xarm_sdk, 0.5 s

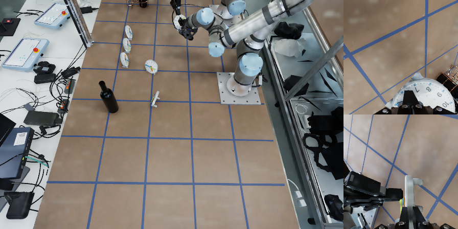R 397 -36 233, -29 63 -72, 33 -65 -69, 10. L 366 31 184, 31 -64 -70, 85 -13 51, 0. Camera 449 1126 1008, -3 -48 -88, -100 -2 4
right.set_servo_cartesian([397.4, -36.3, 232.7, -136.4, -1.0, 25.8])
right.set_gripper_position(96)
left.set_servo_cartesian([366.0, 31.1, 183.9, 144.0, 30.5, 60.9])
left.set_gripper_position(0)

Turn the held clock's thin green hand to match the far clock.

right.set_servo_cartesian([397.5, -36.3, 232.6, -136.4, -1.0, 25.8])
right.set_gripper_position(5)
left.set_servo_cartesian([353.2, 25.9, 198.5, 144.1, 30.4, 61.0])
left.set_gripper_position(1)
